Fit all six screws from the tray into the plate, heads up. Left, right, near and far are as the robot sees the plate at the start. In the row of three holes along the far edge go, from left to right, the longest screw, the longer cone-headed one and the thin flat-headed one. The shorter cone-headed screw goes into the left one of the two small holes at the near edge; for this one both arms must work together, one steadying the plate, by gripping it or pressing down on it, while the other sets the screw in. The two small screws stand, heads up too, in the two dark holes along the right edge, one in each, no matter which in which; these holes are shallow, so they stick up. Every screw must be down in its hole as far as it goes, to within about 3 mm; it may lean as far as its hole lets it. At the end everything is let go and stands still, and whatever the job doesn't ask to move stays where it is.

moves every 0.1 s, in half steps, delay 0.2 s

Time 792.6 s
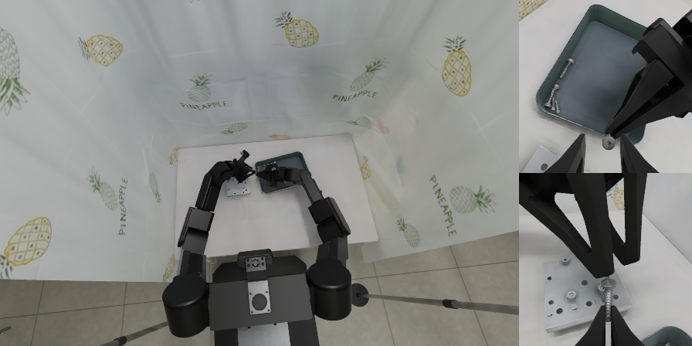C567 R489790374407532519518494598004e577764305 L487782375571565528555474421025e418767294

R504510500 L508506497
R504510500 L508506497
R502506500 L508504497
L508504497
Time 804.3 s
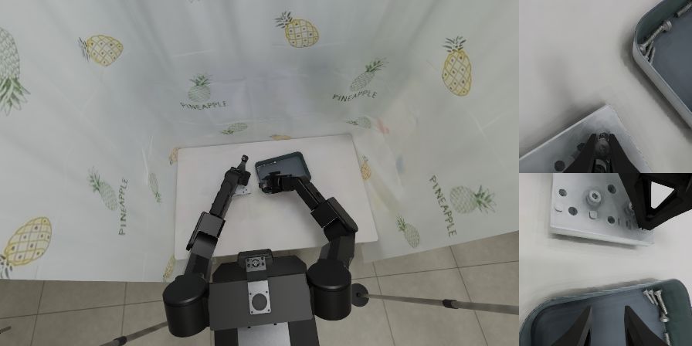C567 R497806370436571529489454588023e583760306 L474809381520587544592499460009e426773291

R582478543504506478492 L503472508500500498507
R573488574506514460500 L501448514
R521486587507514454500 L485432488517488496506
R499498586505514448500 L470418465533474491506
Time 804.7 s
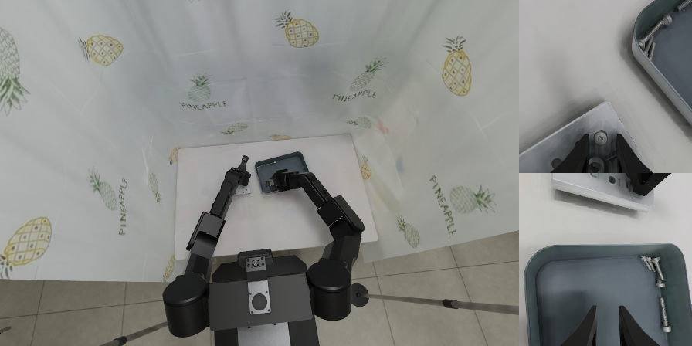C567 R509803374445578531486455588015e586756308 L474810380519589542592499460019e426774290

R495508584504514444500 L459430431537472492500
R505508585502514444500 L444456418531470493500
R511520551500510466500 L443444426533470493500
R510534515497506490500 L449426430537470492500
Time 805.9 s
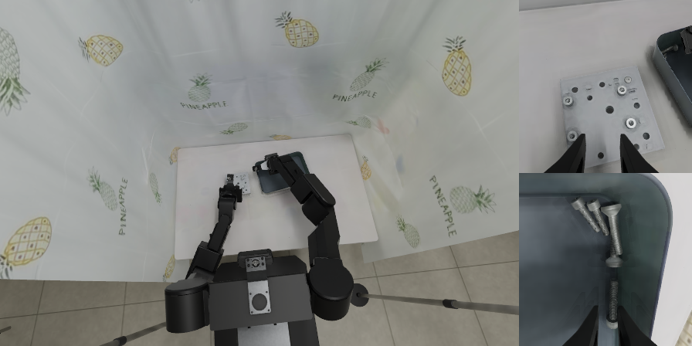C567 R508815399490591540476459588014e558744327 L463792360506568573600499493025e425787262

R514508499 L498488504
R508506499 L500492504
R506504501
R504502500
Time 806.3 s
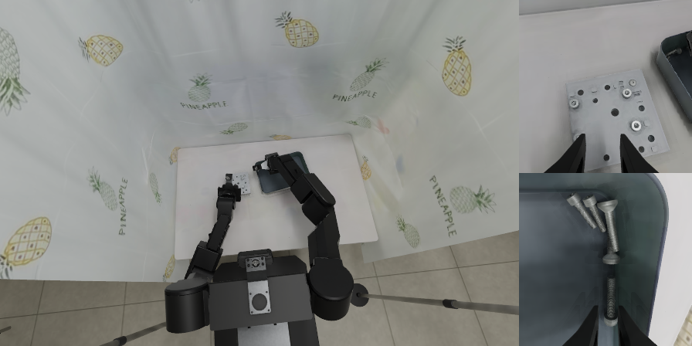C567 R508815400490591540476459588014e558744327 L462790361505567574600500493025e424787262

R504502500
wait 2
R501506506500498500500
R499510512
R501508510
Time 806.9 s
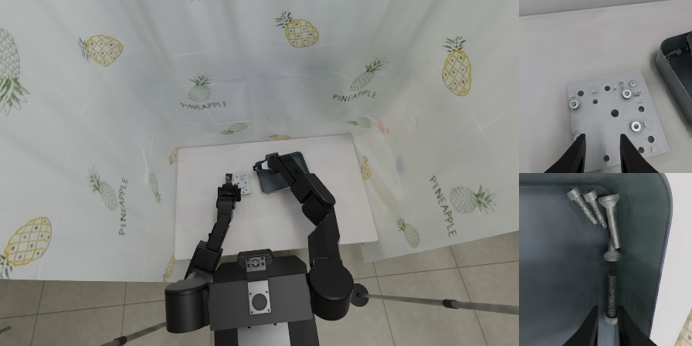C567 R509815400491591540476459588014e558744327 L461790361505567574600500493025e424787262

R489502507
R485502505
R490506503
R492506503
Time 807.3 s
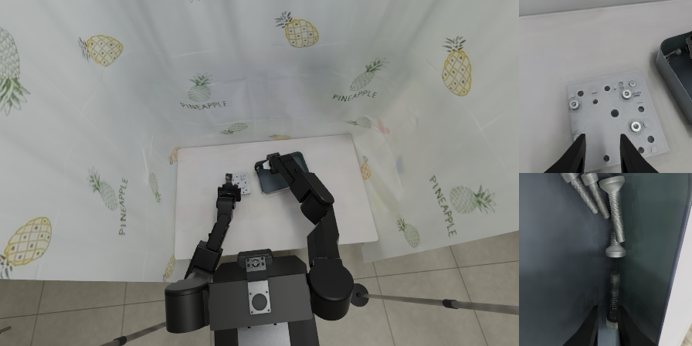C567 R510818401491591540476459588014e556743328 L462790361505567574600500493025e424787262

R490504501
R492508495
R492508495492498499500
R492504495488498497500
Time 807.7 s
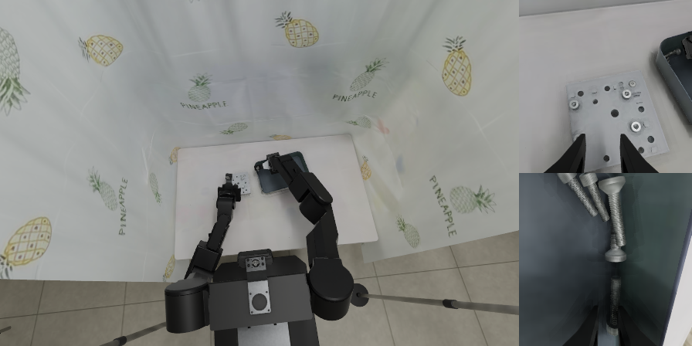C567 R510819402491591540476459588014e554742329 L462790361505567574600500493025e424787262

R495508491485500494500
R493504493484500496500
R499506494490502497500
R498504496
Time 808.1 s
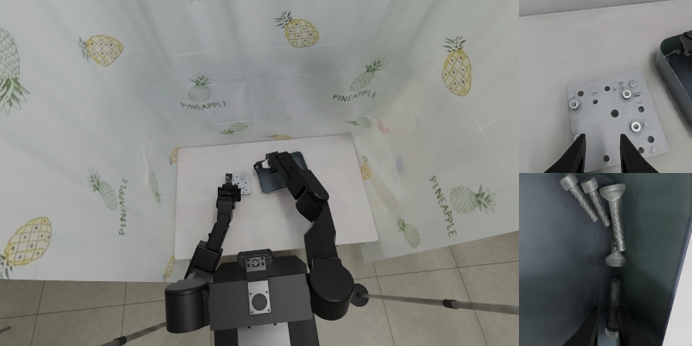C567 R509819402492594534475465590014e550739330 L461790361505567574600500493025e424787262

R496504496
R494504495
R494504495
R495504493
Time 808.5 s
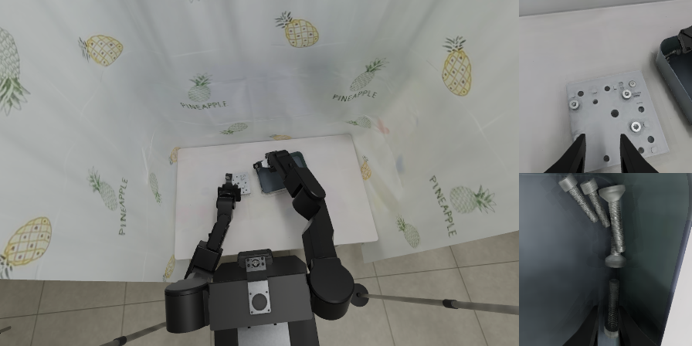C567 R509819402493595532475468591014e547737332 L461790361505567574600500493025e424787262

R496504496
R494504495
R496504496
R500504496
R498502496
R496504496
R498504496
R498504496
hold
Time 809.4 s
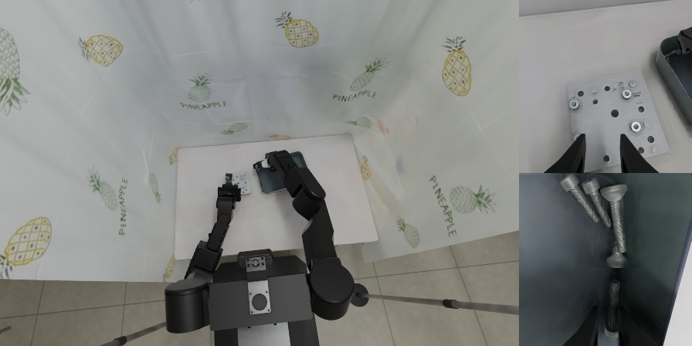C567 R509820401494595531475468591014e547737331 L461790361505567574600500493025e424787262

hold
hold
R500500500500500500495
R500500500500500500495
R500498502500500500494
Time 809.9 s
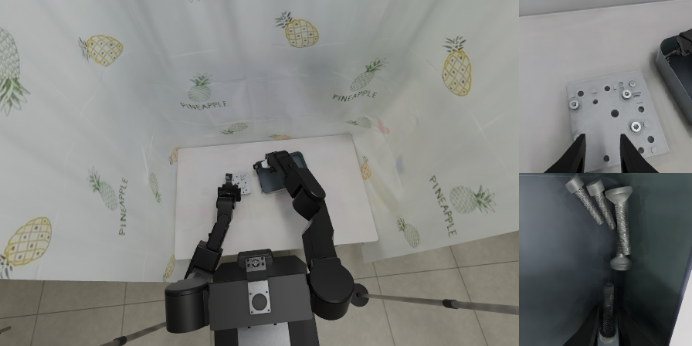C567 R509820401494595531475468591014e547737331 L461790361505567574600500493025e424787262

R500498502500500500495
R500496504502500500495
R502496504500500500495
R500498502500500500504
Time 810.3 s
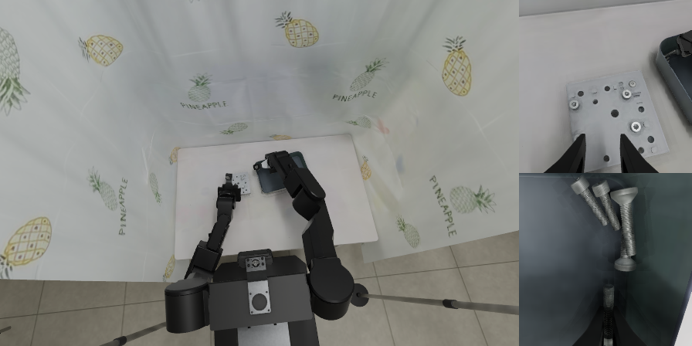C567 R509820401493595531474469591006e547737331 L461790361505567574600500493025e424787262

R504496500
R502496496
R499492490
R499486486
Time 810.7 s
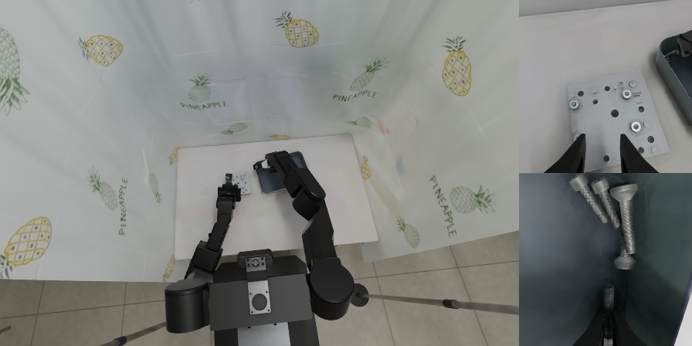C567 R510820401494595531475469591006e548738331 L461790361505567574600500493025e424787262

R499476486
R495466485
R492428485504496504500
R492396483504496504500
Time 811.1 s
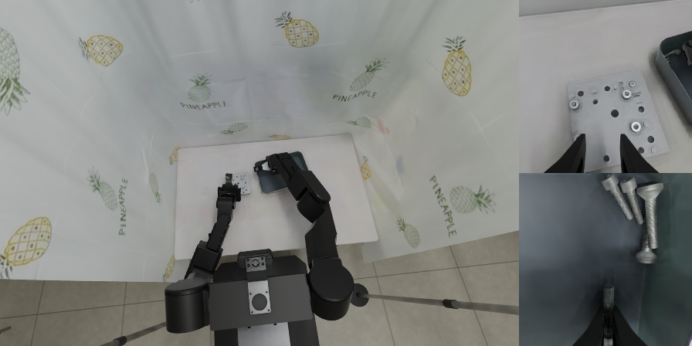C567 R511819397496595529475471592006e554741329 L461790361505567574600500493025e424787262

R490416501507496507500
R487458511509498507500
R495488508
R496494504
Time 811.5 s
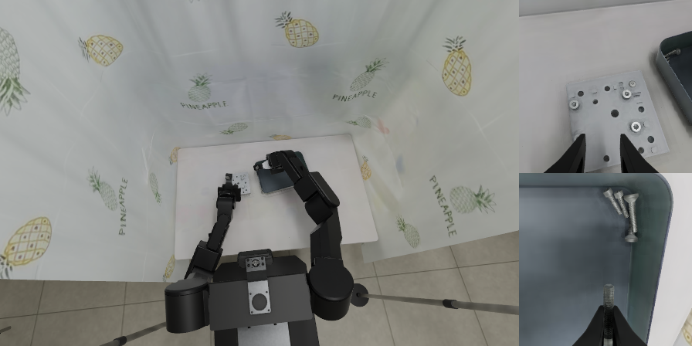C567 R510807393494595529475470592006e562743327 L461790361505567574600500493025e424787262

R496492504
R496492504
R496492504
R498494504
R500496502
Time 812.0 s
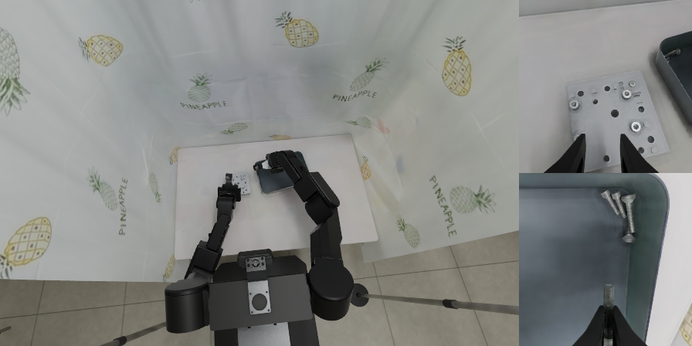C567 R510806393494595530475469592006e562743327 L461790361505567574600500493025e424787262

hold
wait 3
R489472493494510503500 L510496501508506503500
R477444486487520507500 L520492504518510504500
R465454486480532516500 L524496501519512506500
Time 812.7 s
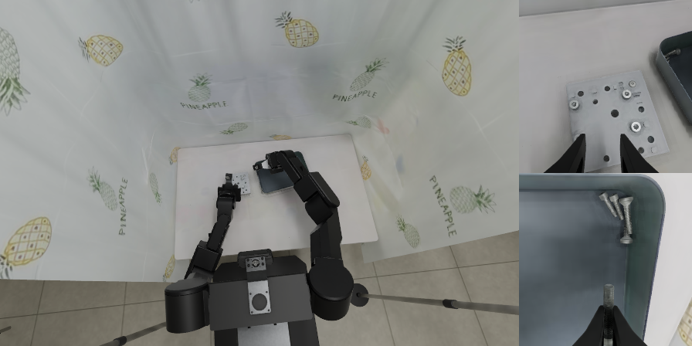C567 R511805393495595530476470592006e561744327 L462790362505566575600500493025e424787262

R459482484472540519500 L529500495517514506500
R474506479466548519500 L529506491515514506500
R488516479464550516500 L525512489515512506500
R488514479464548516500 L529510491515512506500
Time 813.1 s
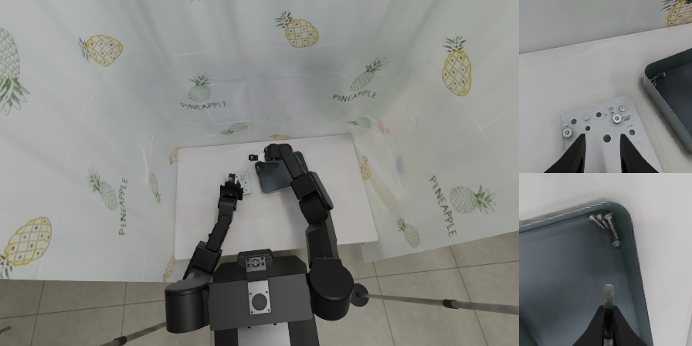C567 R505794391492598518503482598006e557747326 L465785365510553584599504485025e423786262

R480506480464546518500 L529512491514514505500
R474502481466546519500e507486509 L527512493515514508500
R478504482466546517500 L523518492515512508500
R508512485470542499500 L527522491513512507500
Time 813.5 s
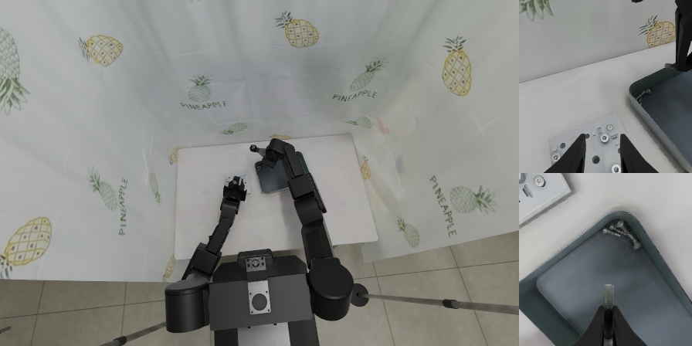C567 R503794389484599501535504594006e553750324 L470782365516541590597509478025e421786261

R505496492471546507500 L527522491513512507500
R499492494473544507500 L529520493513512507500
R487490491473542511500 L525520493513512507500
R485490488472542513500 L527518493515514508500
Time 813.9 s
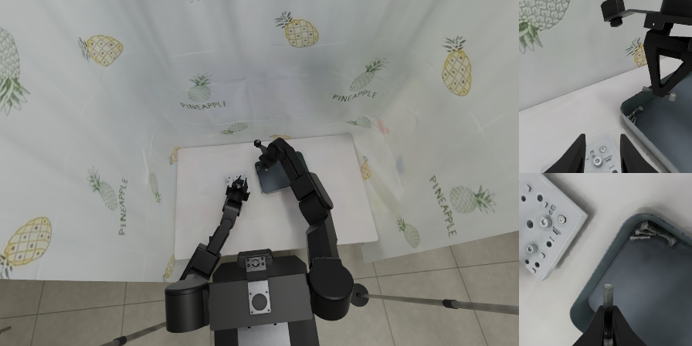C567 R498795385468593485564534569006e557746326 L475780366523527594595516472025e420786261

R489492487472544513500 L525516495515512508500
R488496485470544515500 L526516497515512508500
R486498482470544517500e517514488 L528512499515512508500
R483494486470546515500e519510490 L526514503513512507500
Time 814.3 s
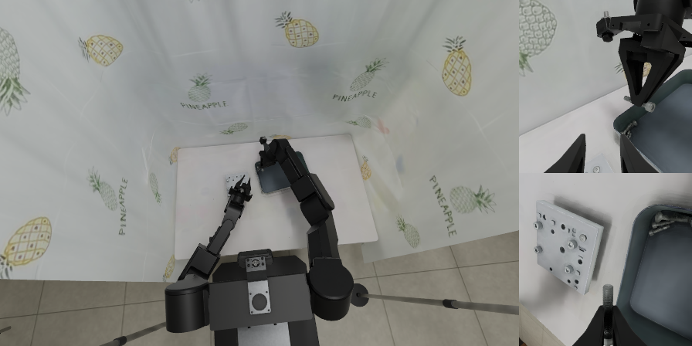C567 R495791383451585479579553530006e559747325 L480779366531512594591524467025e418786261

R493496487473542509500 L523510510513510507500
R484494484472544515500 L520512518511508507500
R480494482470546517500 L522516520510508505500
R474488483472544519500e504526480 L519524528506504505500
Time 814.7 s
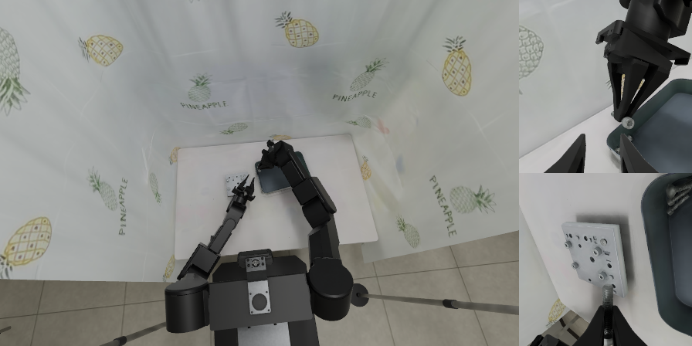C567 R492790382437575482577563493006e561750323 L484779367537503593588530464025e418785262

R467482485474542521500e498528480 L519530532
R489492491487522507500 L522520520
R493498493496504504500 L521510506
R490500495 L518504498
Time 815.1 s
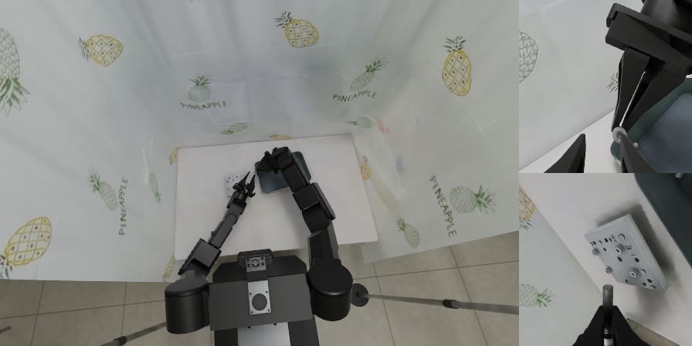C567 R489788379423564492559565452006e561756318 L485782373539500592586534463025e419784267

R492500497 L516504498
R492502495 L518502498
R492502495 L518502498
R494502497 L514502497
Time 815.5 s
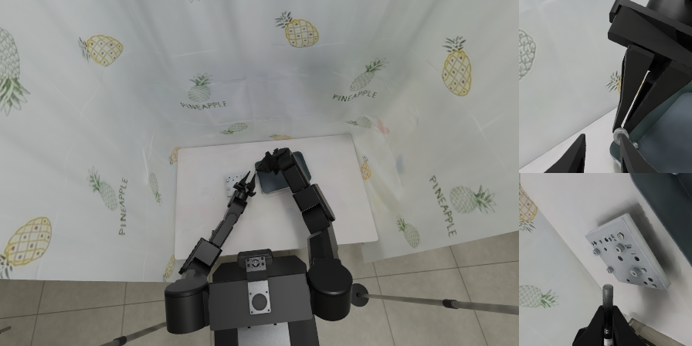C567 R489788379423563493558565451006e562758317 L485783373539500592587534463025e420784268

R496502498 L506500499
hold
hold
hold
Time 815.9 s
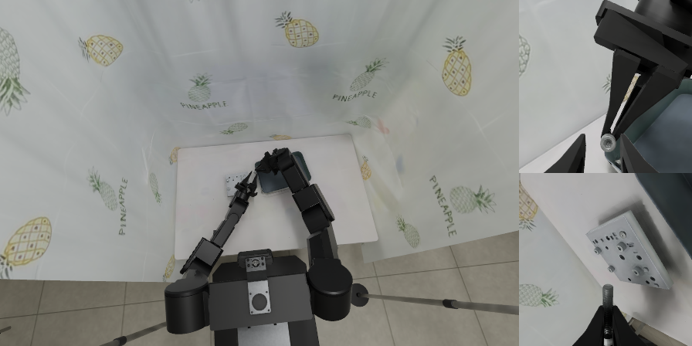C567 R488788379423563492558565451006e561758317 L487783373540500592586534463025e421784268

L504506502
L507510507
L508508505
L505504509
L503504512
L503506514
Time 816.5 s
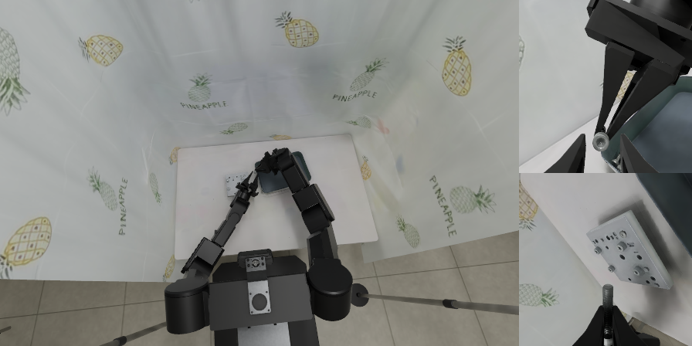C567 R488788379423563492558565451006e561758317 L489784374540500592586534462025e422784269

L503506512
L503506510
L501502506
hold
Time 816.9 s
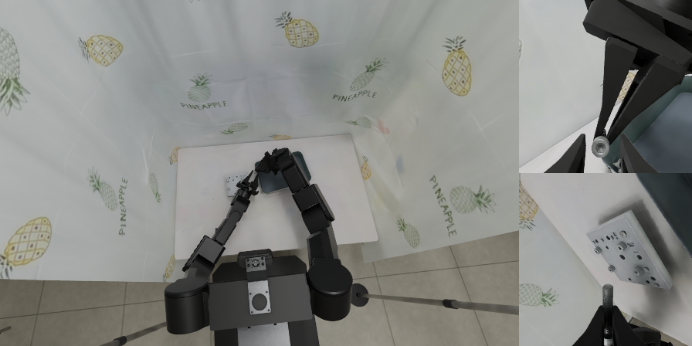C567 R488788379423563492558565451006e561758317 L489786376540500592586535462025e423784270

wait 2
L498496502
L498496504
L496496504
L496496502
L496496502500500500495
L496496502500500500495
L496496502500500500490
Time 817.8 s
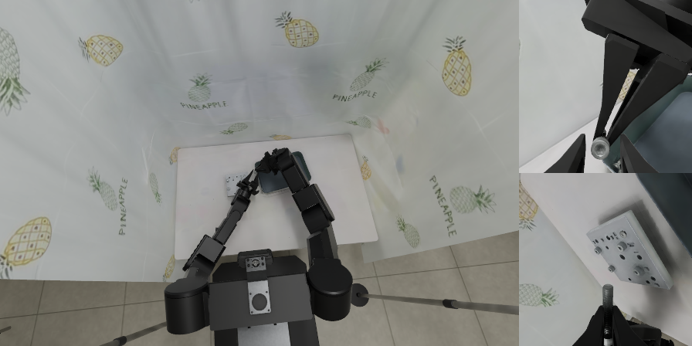C567 R488788379423563492558565451006e561758317 L489786376540500592586535462024e423783271

L494496503500500500490
L496496504500500500491
L496498502500500500495
L498498502500500500495
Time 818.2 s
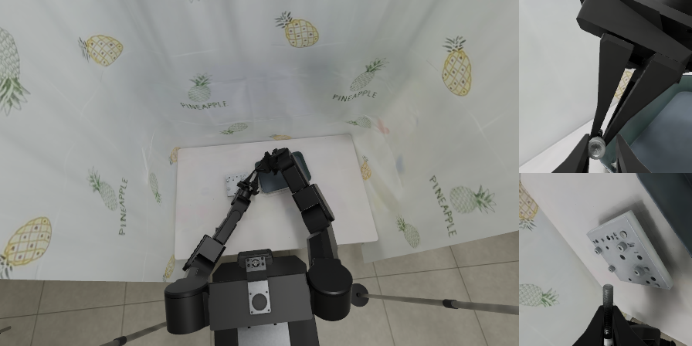C567 R488788379423563492558565451006e561758317 L490786376541501591586535461018e423783271

L498500500500500500495
L498500500500500500505
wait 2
L496500502
L496500502
L494500501
L494498501
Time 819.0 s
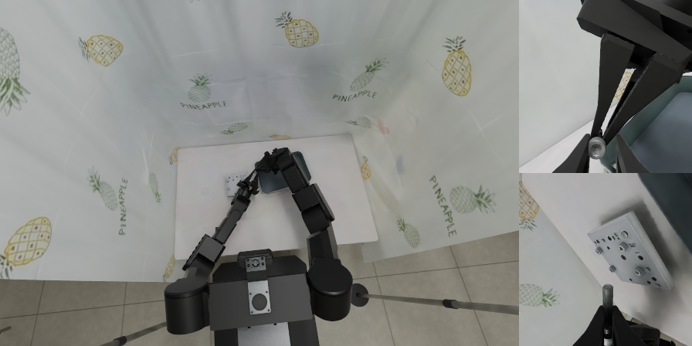C567 R488788379423563492558565451005e561758318 L490786377541501591585534461018e423783271

L494500503
L494500503
L494500503
L494498501
L494498501
L494500501
L494500501
L496500502
L502500500500500500493
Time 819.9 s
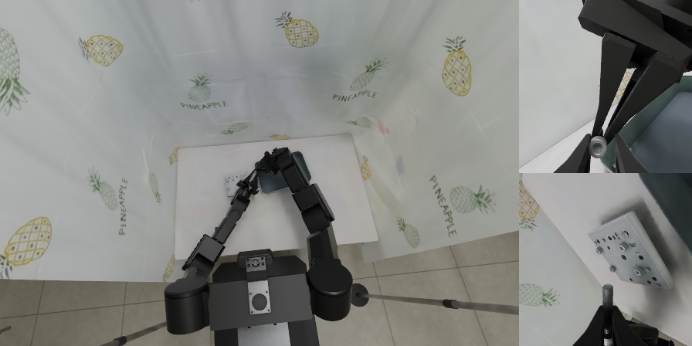C567 R488788379422563492558566451005e561757318 L489786377541501591585535461015e423783271

L504500500500500500495
L502500500500500500494
L502498500500500498495
R502502500500502500519 L502498500500500498495
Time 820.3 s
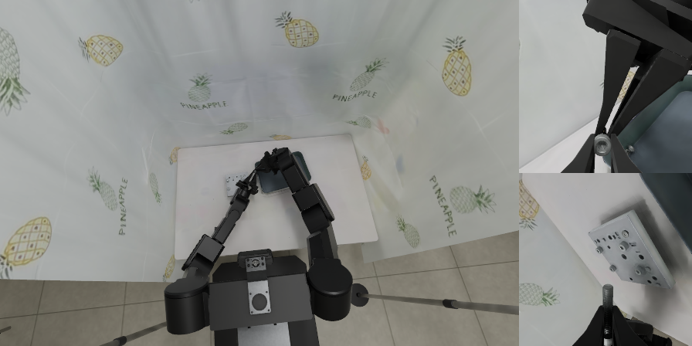C567 R488787379422563492558566451006e561757318 L489786377541501591585535461011e422783271

R502500500500502500519 L502500500500498500505
R500502500500500500513
L511502495
L511504495
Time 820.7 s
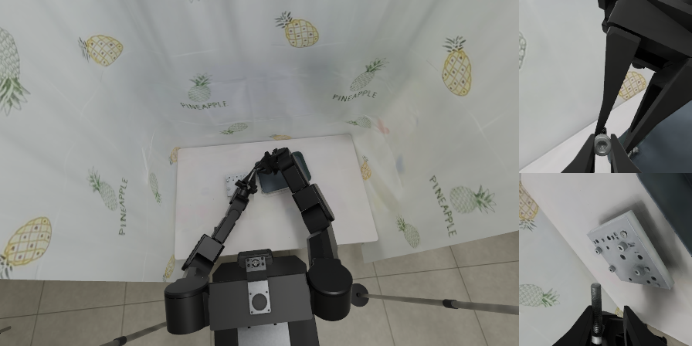C567 R488788379423563492558565451022e561758318 L487785377540500592586535463010e422783271

L509504495
L506502497
R513494507 L506502497
R525488515 L504504496
R550474523 L504504496
R575462532 L502504496
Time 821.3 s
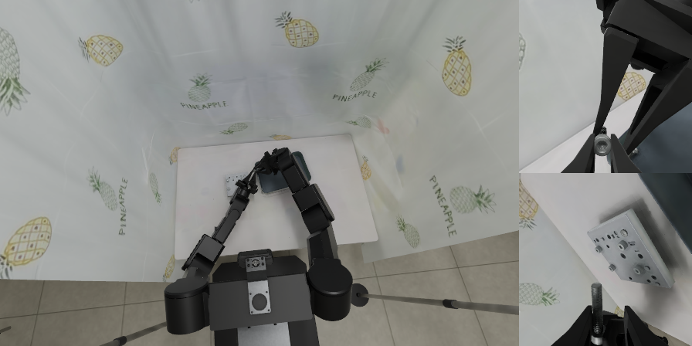C567 R488788379422562492558565451023e561758318 L488785377540500592586535463010e422783271

R559470530e545464513
R524486517e523478508
R506504503
hold
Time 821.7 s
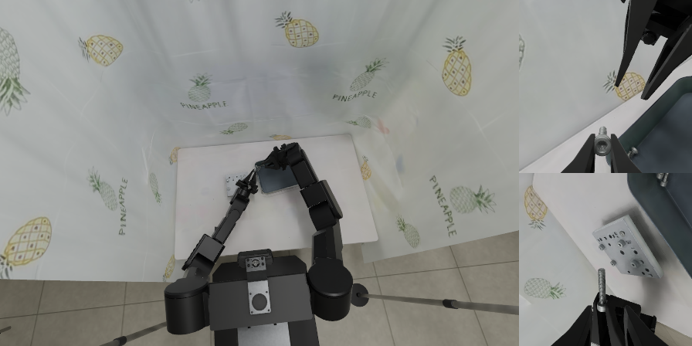C567 R498782383421561492556566450023e568753319 L488785377540500592586535463010e423783272

hold
hold
hold
hold
hold
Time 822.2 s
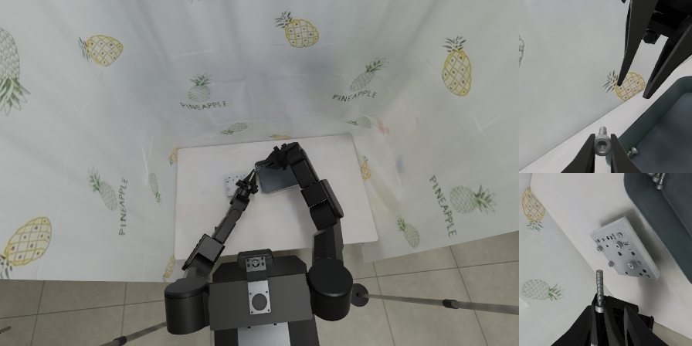C567 R498782383422562492557565450023e569752320 L488785377540500592586535463010e422783271

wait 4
L472506503476496503500
L445512508449492507500
R472514479510500497500 L420486514451490505500
R444530458519500494500 L405474522455486507500
R419536431519494496500e480556462 L411470525455486507500
